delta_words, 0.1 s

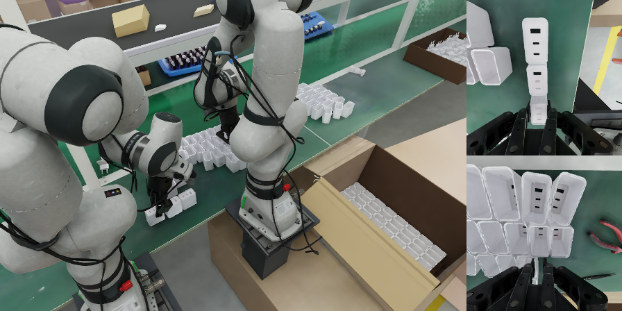R 10 856 908, 20 95 -24, 81 -2 59, 18. L -249 845 591, -22 96 -17, 58 -1 -82, 32. Camera 901, 0 71 71, 100 0 0

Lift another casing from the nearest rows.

R left 6 down 1 near 3 tipnear 1 tipleft 1 close 2 L right 7 down 7 away 2 tipaway 1 ccw 1 tipright 1 close 32
